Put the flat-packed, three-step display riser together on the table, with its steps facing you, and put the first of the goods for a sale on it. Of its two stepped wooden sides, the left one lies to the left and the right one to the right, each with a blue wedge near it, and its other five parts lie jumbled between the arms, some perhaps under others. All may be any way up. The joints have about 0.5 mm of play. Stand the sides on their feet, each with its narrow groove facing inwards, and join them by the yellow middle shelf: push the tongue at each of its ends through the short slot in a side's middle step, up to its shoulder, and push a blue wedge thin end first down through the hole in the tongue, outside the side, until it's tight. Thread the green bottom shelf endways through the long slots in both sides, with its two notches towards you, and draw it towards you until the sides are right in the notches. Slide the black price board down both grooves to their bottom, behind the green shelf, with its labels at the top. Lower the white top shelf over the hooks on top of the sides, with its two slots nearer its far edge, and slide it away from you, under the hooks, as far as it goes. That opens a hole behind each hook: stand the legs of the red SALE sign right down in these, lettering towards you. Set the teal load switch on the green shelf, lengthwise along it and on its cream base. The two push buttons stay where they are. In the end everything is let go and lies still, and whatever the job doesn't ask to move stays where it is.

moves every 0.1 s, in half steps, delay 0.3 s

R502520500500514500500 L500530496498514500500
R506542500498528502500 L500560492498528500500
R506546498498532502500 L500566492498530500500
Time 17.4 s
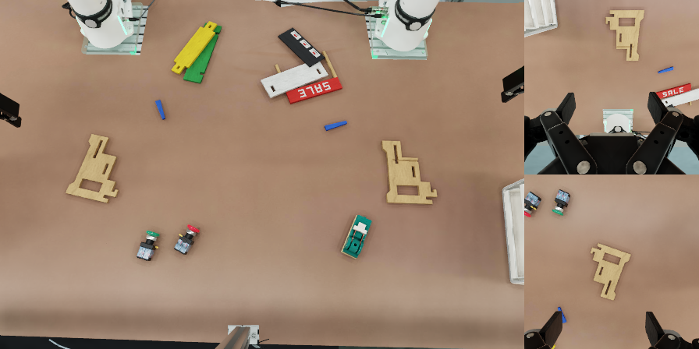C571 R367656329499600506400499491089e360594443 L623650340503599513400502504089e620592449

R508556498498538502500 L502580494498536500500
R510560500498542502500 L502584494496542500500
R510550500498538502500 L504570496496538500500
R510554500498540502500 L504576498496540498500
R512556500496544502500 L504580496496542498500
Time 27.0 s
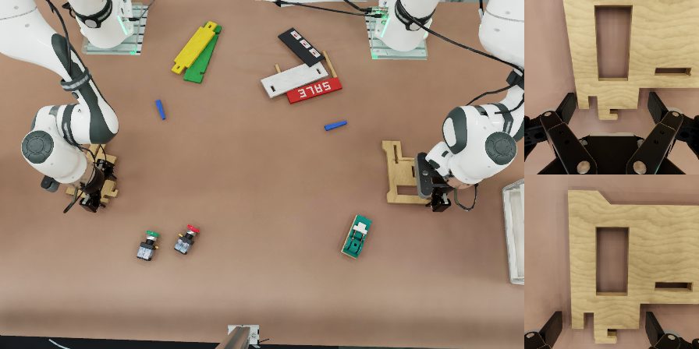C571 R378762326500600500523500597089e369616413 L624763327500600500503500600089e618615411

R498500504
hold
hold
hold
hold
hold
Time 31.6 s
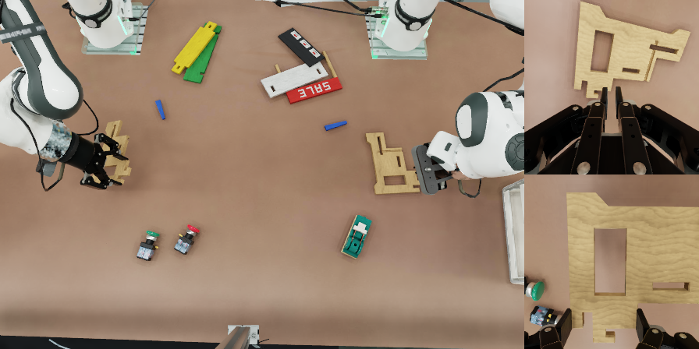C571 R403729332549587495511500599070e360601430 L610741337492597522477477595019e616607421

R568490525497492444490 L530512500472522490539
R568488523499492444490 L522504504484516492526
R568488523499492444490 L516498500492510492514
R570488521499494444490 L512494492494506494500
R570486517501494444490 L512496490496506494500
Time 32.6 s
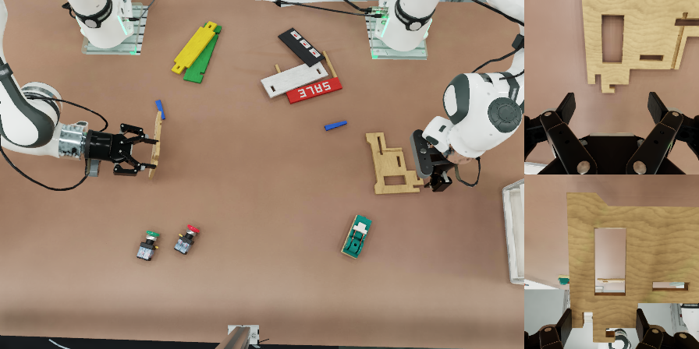C571 R427725344593537501500499600070e351609420 L616745337499600499493501600089e616603427

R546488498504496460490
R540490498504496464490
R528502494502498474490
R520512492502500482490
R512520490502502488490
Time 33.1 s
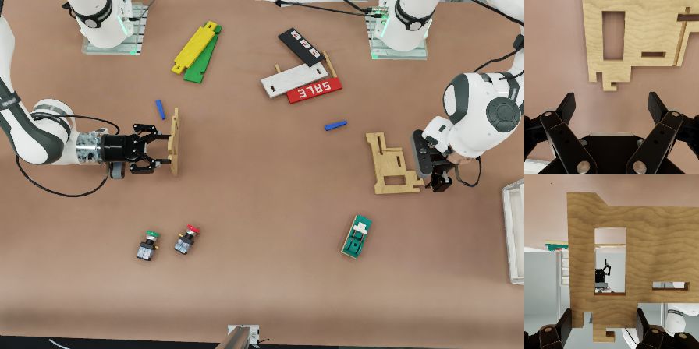C571 R436723347599511505495499600070e347618411 L616745336500600499494501600089e616603427

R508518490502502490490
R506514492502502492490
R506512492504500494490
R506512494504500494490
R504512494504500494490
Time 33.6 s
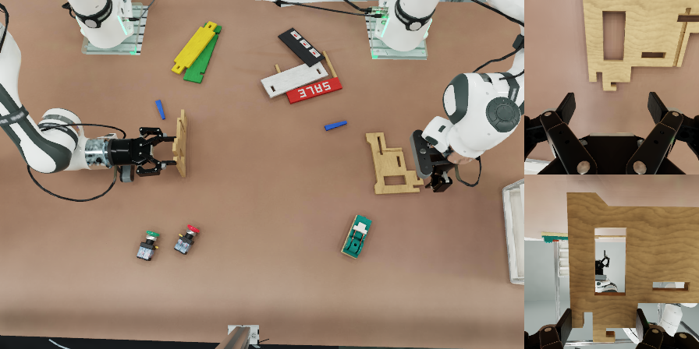C571 R439726347600504506494500600070e345625406 L616745336500600499493501600089e616603427

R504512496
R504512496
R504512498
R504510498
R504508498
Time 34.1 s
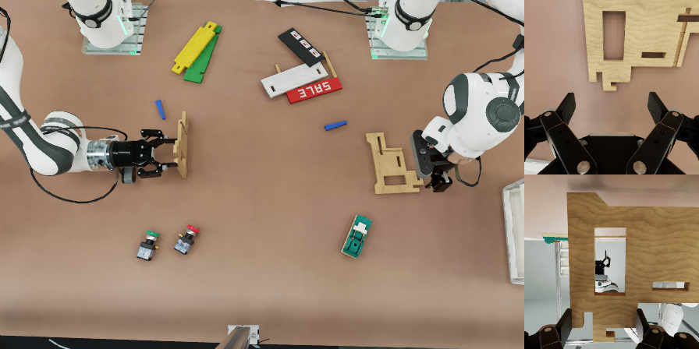C571 R439728347600503505495499600070e345627405 L616745336500600499493501600089e616603427

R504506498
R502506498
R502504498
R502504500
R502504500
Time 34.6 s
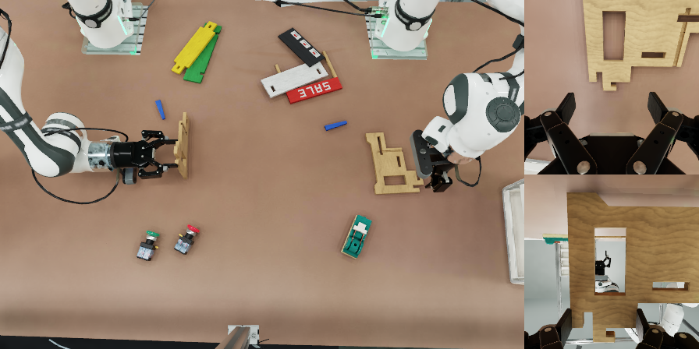C571 R439729346600503505495499600070e345628404 L616745336500600499493501600089e616603427

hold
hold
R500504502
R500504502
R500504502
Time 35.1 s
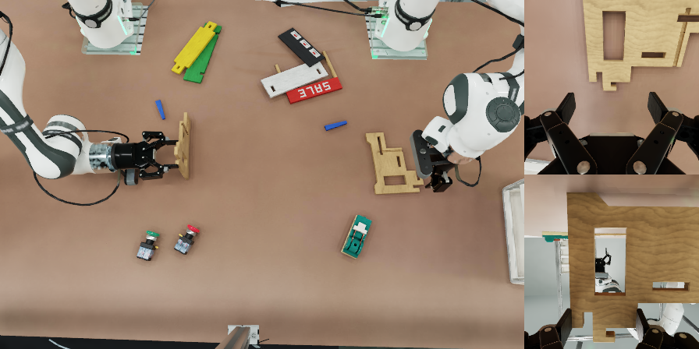C571 R440729346600500505495499600070e344630403 L616745336500600499493501600089e616603427

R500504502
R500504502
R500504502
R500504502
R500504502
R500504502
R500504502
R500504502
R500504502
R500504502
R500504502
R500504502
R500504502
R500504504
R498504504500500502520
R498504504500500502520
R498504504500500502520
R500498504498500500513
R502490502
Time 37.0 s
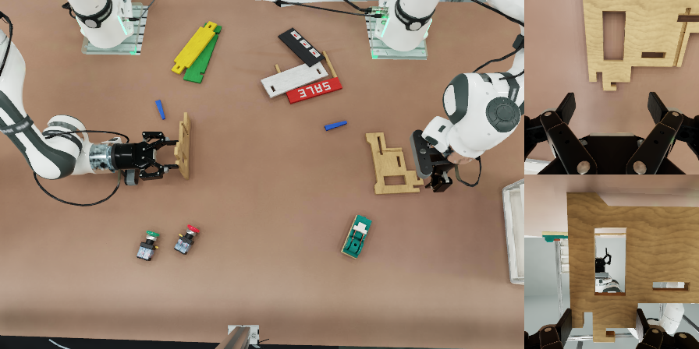C571 R440729346600501505495498600073e345630403 L616745336500600499493501600089e616603427

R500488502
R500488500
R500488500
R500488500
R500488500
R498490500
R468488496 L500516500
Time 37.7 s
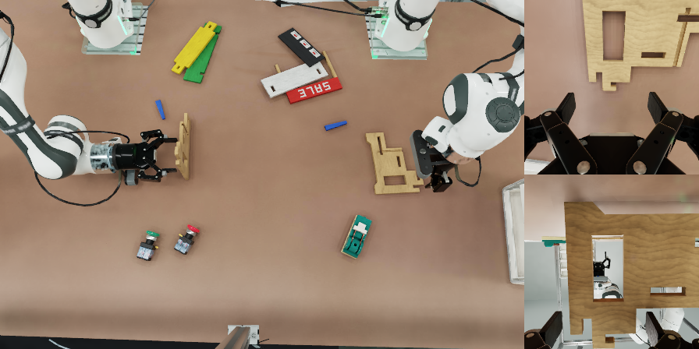C571 R440731346600502506495497600089e345630403 L616745336500600499493501600089e616603427

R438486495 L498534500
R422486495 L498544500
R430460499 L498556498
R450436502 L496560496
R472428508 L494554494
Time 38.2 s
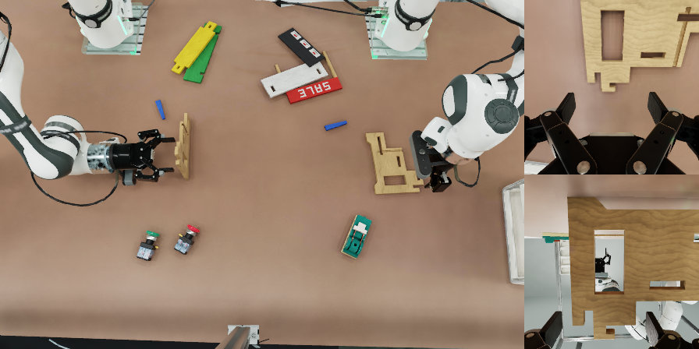C571 R438730346600501505495498600089e344630403 L616746337501600500493500600089e616603426

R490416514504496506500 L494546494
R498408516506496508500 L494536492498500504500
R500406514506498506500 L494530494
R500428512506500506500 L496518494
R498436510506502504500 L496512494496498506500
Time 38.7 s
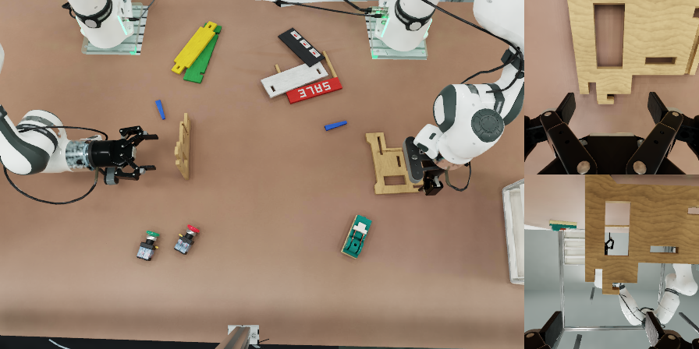C571 R428719344600499505495501600089e341623408 L616757337502600500494500600089e615608420

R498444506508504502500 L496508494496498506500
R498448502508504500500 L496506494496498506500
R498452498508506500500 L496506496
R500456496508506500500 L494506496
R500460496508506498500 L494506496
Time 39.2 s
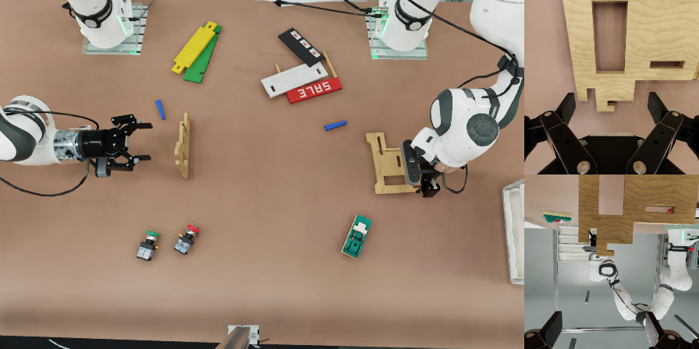C571 R428706346600502508492502600089e344614416 L616760337502600501494499600089e615610418

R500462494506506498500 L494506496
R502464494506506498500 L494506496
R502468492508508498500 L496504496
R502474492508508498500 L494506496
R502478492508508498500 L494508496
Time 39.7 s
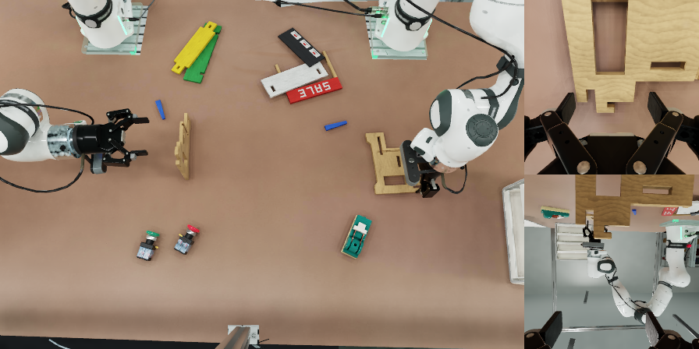C571 R428701347600502508492501600089e345610419 L616761337502600501494500600089e615610417

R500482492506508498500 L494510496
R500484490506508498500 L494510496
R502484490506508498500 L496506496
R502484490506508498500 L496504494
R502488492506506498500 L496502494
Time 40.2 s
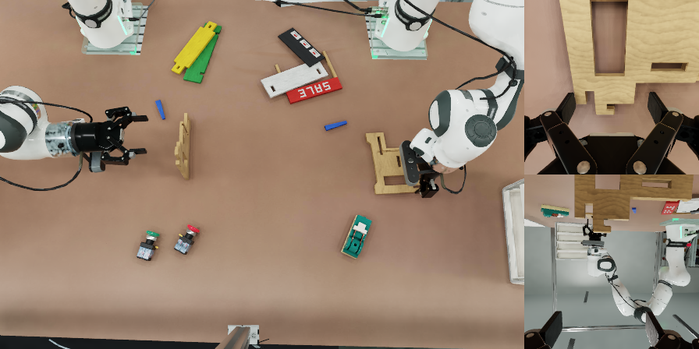C571 R428699347600503508492501600089e345609420 L616762337502600500494500600089e615610417

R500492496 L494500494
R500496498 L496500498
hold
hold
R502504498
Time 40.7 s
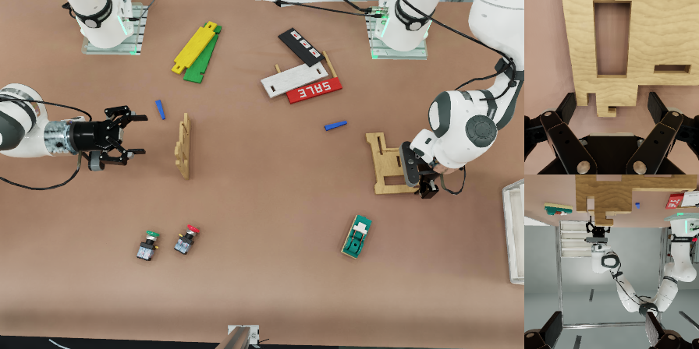C571 R428697346600501505495499600089e345608421 L616763337500600500494500600089e615611416

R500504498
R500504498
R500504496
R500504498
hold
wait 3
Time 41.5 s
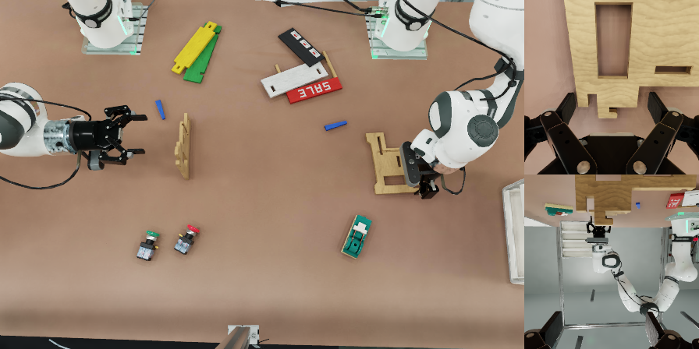C571 R428697346600501505495498600089e345608422 L615763336499600499493501600089e616611416

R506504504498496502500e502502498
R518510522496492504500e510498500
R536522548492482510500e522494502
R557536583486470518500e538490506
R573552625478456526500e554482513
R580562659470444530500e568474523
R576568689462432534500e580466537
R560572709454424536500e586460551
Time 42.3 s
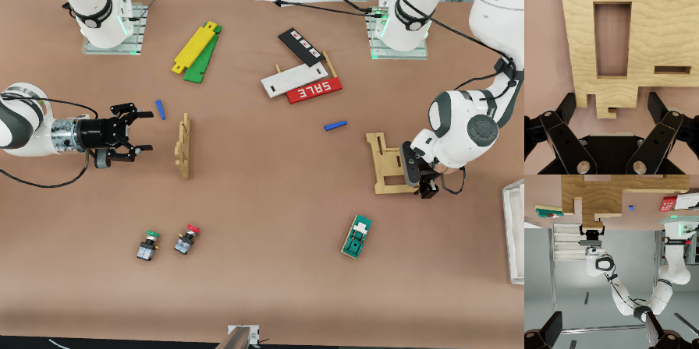C571 R432698349600503509491499600089e347608421 L615763337499600499493501600089e616611416

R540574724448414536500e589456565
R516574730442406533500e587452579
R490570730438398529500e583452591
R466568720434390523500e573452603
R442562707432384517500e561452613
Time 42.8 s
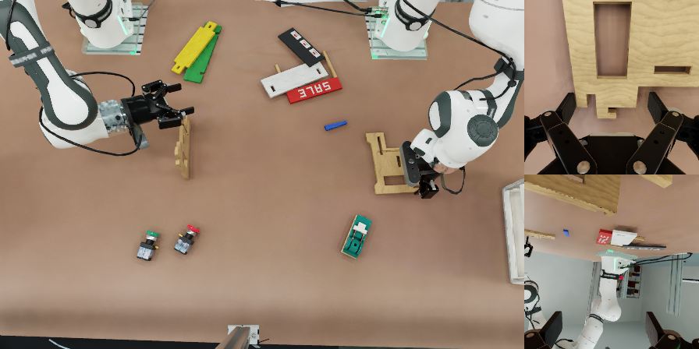C571 R449712386583528548447513584089e361604426 L615763337499600499493501600089e616611416

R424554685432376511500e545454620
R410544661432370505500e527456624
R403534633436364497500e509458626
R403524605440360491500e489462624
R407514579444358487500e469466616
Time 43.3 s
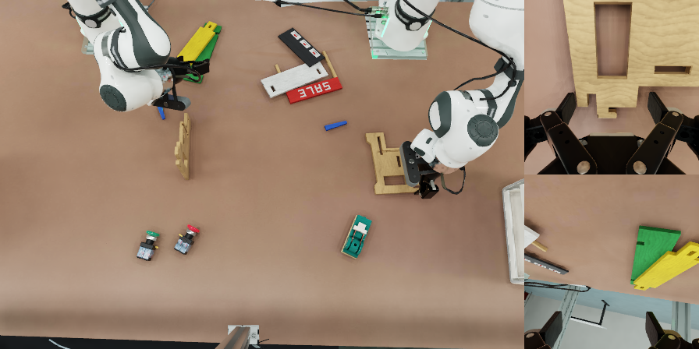C571 R446726426532560573405523522089e374597441 L615763337499600499493501600089e616611416

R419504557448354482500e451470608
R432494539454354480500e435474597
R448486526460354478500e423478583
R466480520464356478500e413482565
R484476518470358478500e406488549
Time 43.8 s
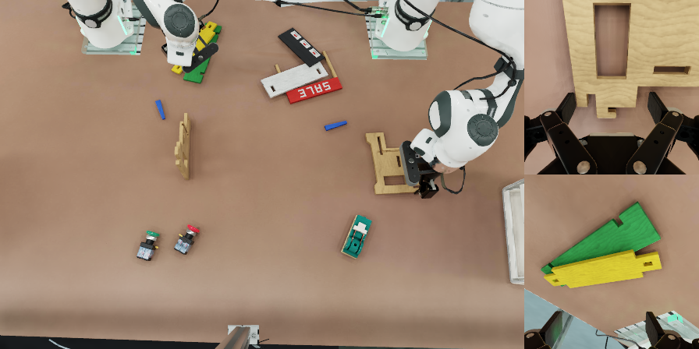C571 R432731447478584550426519435089e375591460 L615763337499600499494501600089e616611416

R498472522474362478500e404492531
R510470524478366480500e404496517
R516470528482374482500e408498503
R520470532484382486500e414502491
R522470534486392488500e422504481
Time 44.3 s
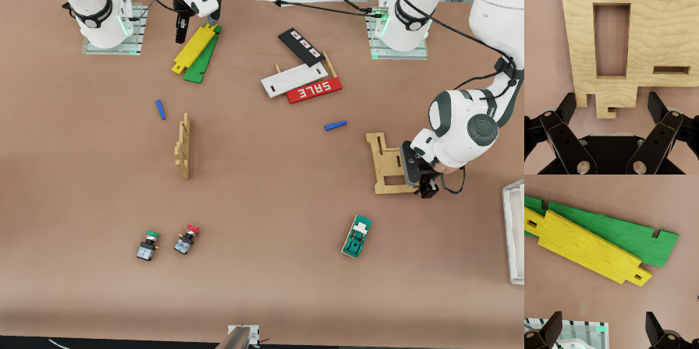C571 R429730454466594502505504400089e364589471 L615763337499600499494501600089e616611416

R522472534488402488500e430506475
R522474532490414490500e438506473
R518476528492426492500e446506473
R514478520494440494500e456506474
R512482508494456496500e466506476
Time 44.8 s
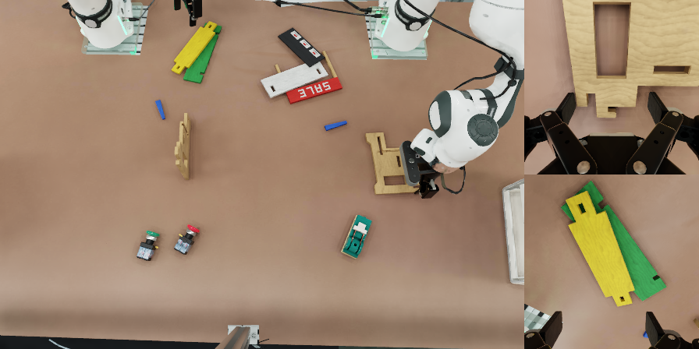C571 R434727463482595475565492424089e352588471 L615763337499600499494501600089e616611416

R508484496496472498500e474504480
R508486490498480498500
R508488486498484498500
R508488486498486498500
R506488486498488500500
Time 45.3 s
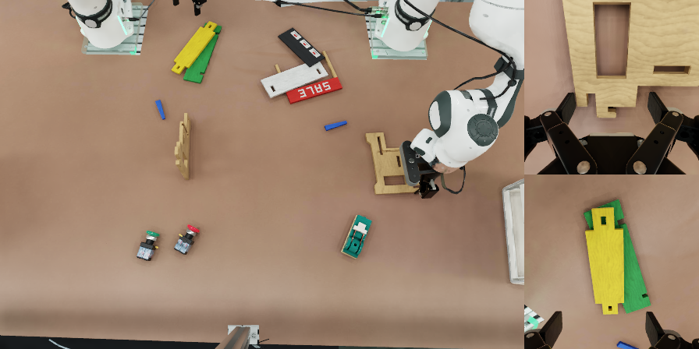C571 R435725468492595469581488443089e347589469 L615763337499600499494501600089e616611416

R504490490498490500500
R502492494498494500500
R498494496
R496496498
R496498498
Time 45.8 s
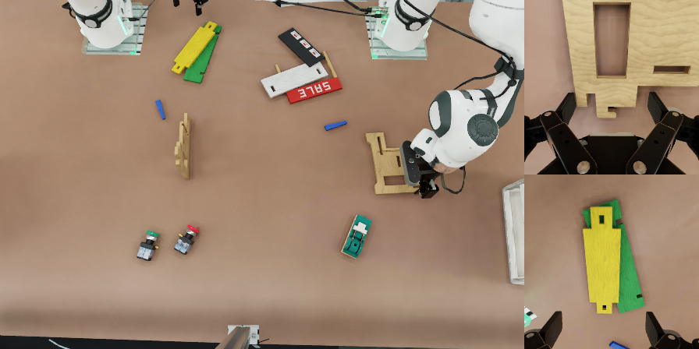C571 R436724467494595468584487447089e347589468 L615763337499600499494501600089e616611416

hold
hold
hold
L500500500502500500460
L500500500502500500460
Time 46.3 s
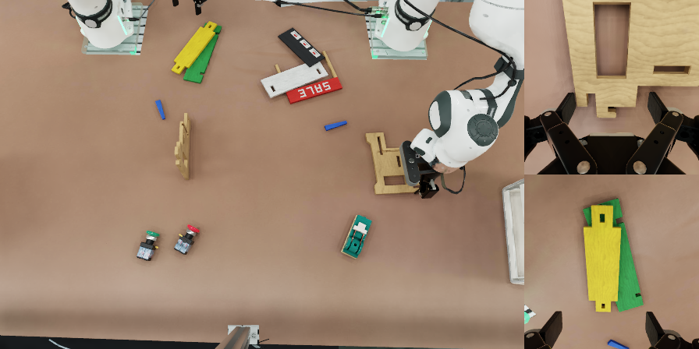C571 R436724467495594467585487449089e345589467 L615763337499600499494501600089e616611416

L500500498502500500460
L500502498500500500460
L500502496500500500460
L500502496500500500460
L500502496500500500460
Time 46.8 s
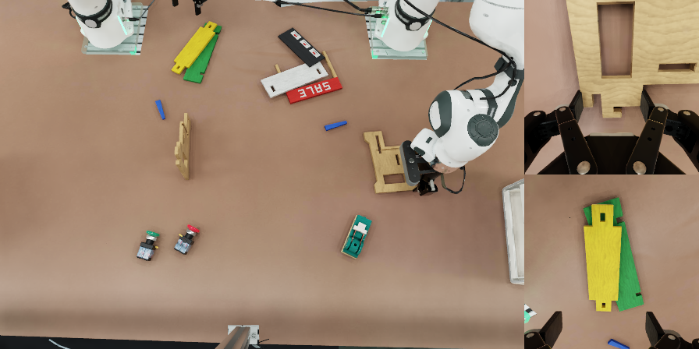C571 R436724466495594467585487449089e345589467 L615763337499600500493500600070e616611416

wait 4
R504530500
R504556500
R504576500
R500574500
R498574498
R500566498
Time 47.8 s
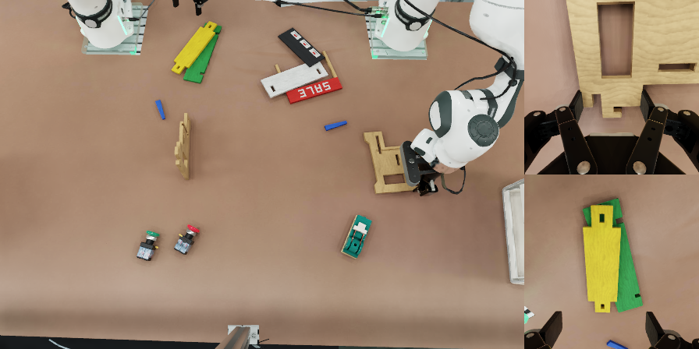C571 R436725467496594467585486450089e347589468 L615762337499600499494501600071e616611416

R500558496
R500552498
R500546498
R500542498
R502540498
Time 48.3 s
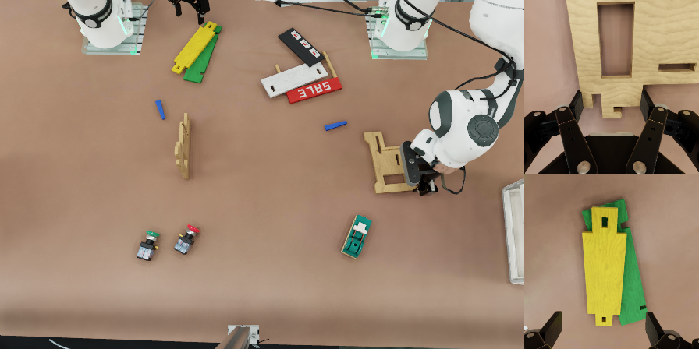C571 R436735467495594467586487450089e357588470 L615763337499600500494500600071e616611416

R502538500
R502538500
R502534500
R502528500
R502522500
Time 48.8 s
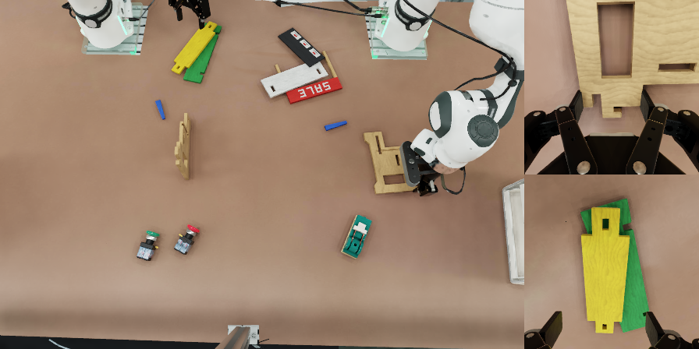C571 R436739466495594466586487450089e363588471 L615763337499600499494500600071e616611416

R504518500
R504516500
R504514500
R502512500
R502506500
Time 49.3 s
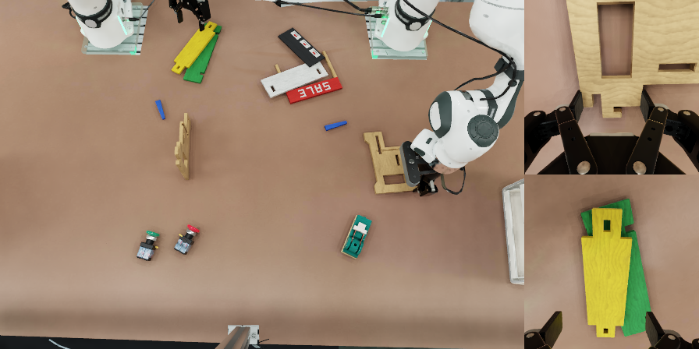C571 R436741466494594467585487450089e365589471 L615763337499600499494500600071e616611416

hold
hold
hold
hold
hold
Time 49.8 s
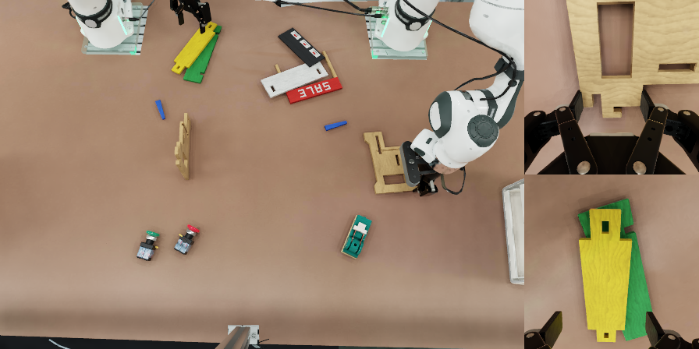C571 R436744466494594467585487448089e368589471 L615763337499600500494500600071e616611416

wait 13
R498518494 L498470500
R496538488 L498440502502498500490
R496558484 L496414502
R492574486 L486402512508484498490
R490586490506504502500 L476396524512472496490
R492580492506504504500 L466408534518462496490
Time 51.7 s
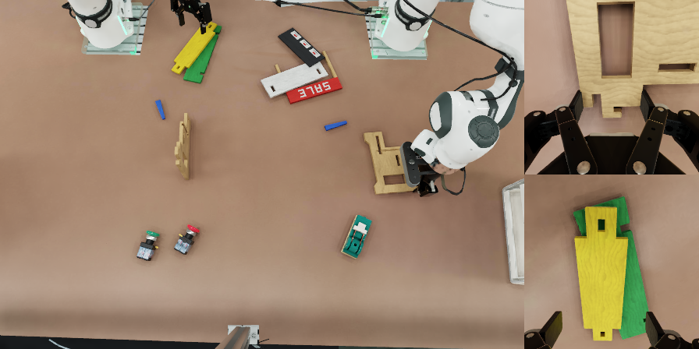C571 R437744465495594466585486449089e368589471 L615762336499600500494500600071e616611416

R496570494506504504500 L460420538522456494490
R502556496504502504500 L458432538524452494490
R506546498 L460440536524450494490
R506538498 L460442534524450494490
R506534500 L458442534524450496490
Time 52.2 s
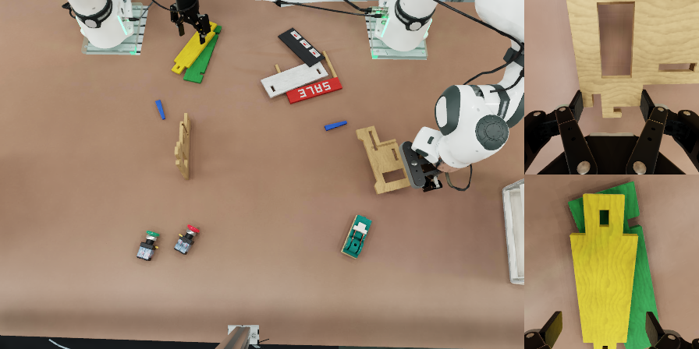C571 R435753462496594466585485449089e379591471 L610750339499599511474489596071e614606422

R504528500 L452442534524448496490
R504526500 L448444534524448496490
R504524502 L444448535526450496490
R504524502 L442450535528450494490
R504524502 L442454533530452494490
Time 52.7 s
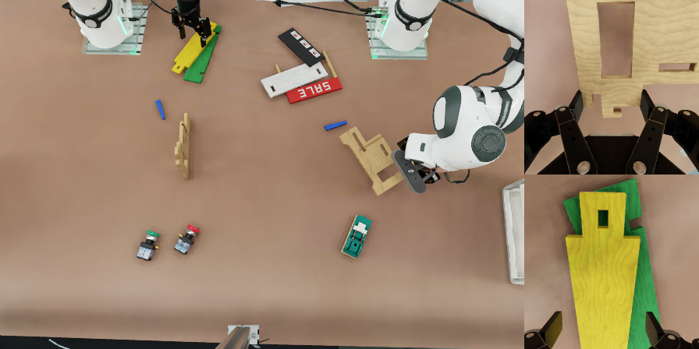C571 R435756462496594466585485449089e383592471 L603743345497596526446476581071e612606422

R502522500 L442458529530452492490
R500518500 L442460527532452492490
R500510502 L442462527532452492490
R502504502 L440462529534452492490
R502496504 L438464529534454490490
